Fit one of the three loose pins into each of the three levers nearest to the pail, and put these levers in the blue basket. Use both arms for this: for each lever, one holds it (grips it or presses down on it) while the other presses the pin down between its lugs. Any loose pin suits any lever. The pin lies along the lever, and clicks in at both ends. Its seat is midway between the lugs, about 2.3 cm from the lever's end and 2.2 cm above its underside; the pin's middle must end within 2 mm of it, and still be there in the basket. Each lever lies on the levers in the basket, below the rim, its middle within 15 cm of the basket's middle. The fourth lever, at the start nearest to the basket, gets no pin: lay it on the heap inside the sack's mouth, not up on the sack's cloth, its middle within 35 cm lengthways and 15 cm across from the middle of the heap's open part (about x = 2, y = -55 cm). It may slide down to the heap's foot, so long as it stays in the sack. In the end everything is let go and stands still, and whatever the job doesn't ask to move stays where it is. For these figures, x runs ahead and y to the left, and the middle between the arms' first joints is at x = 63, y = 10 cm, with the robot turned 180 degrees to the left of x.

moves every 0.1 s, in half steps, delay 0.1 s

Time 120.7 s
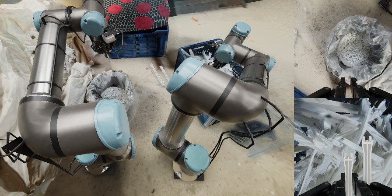C559 R603694416497600508595500532016 L450654409498600502421500439014

R498494500
R498492500
R500492502
R501492504
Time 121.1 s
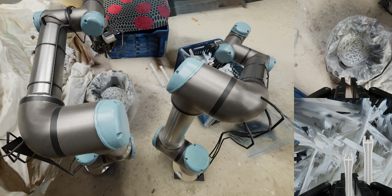C559 R603694416497600508595501532016 L450654409498600502421500439014

R500494502
R500496502
R500496502
R500496502
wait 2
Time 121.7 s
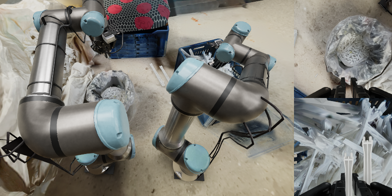C559 R603693416497600508595500532016 L450654409498600502421500439014

hold
hold
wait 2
R500502500500500500514
R500502500500500500514
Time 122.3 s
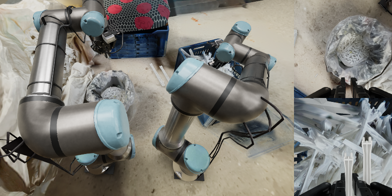C559 R603693416497600508595500532016 L450654409498600502421500439014

R500502500500500500514
R500502500500500500514
R500502500500500500513
hold
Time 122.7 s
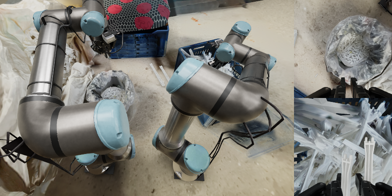C559 R603693416497600508595500532030 L450654409498600502421500439014

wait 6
R500490500
R500482498
R493462497
R487442498
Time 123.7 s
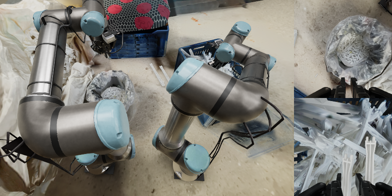C559 R603693416497600508595501532030 L450654409498600502421500439014

R462420495487496494500
R440402492473492487500
R421390490458488483500
R408382488449484479500
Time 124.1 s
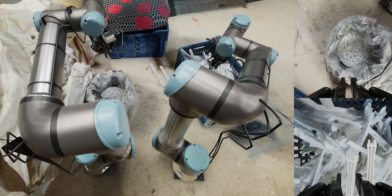C559 R599685416498600503594501533030 L450654409498600502421500439014

R403378489458486481500
R399376490469488485500
R397376490480492491500
R395376490489496494500
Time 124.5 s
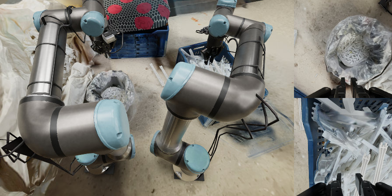C559 R587671414506599485592500539030 L450654409498600502421500439014

R395378490495498497500
R393378491
R393376491
R393376491
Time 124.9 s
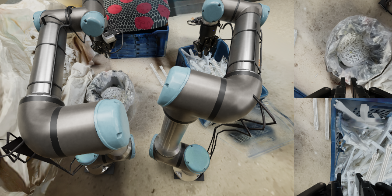C559 R575657413508598482592500540030 L450654409498600502421500439014

R417404492
R444432494
R467460496
R484478499
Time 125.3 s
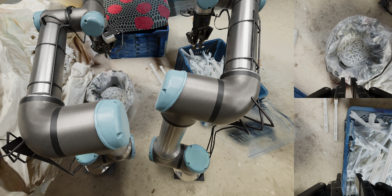C559 R564645413508598482592500540030 L450654409498600502421500439014

R494490499
hold
R504504501
R507508503
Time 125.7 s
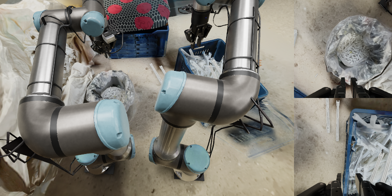C559 R562642412508598482592499540030 L450654409498600502421500439014

R507508503
R506508501
R506506499
R504504499
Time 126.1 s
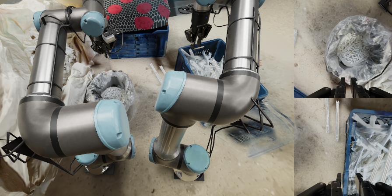C559 R563642413508598483592499540030 L450654409498600502421500439014

hold
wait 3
R490516514
R469564552
R433638603
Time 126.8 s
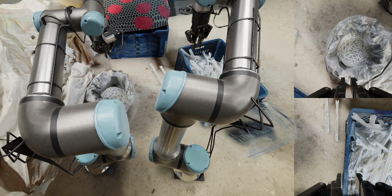C559 R563643413508598482592500540030 L450654409498600502421500439014

R386722646
R397698626
R361752633
R391692593
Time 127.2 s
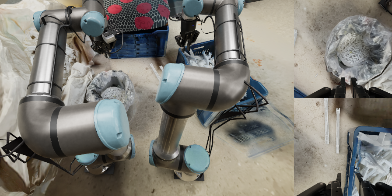C559 R554663427508598482592499540030 L450654409498600502421500439014

R360738592
R389682562
R366718557
R359722543
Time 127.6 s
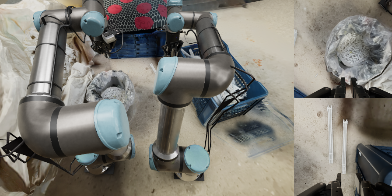C559 R539689438508598482592499540030 L450654409498600502421500439014

R388678530
R404648517
R439596509
R462558503
